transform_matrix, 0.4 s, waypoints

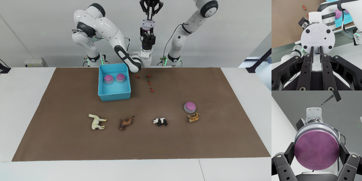R 260 76 479, 3 -6 100, 86 51 0, 79. L 243 85 517, 1 -1 -100, -28 -96 1, 17. Camera 1052 -27 891, -58 3 -81, 2 100 2
right matrix: 0.505 0.862 0.033 0.260 -0.860 0.506 -0.058 0.076 -0.067 0.001 0.998 0.479; gripper: 0.079
left matrix: 0.959 -0.284 0.011 0.243 -0.284 -0.959 -0.012 0.085 0.014 0.009 -1.000 0.517; gripper: 0.017

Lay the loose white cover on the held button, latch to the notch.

right matrix: 0.505 0.862 0.033 0.260 -0.860 0.506 -0.059 0.076 -0.067 0.002 0.998 0.480; gripper: 0.039
left matrix: 0.957 -0.292 0.010 0.243 -0.292 -0.957 -0.001 0.083 0.010 -0.002 -1.000 0.519; gripper: 0.012
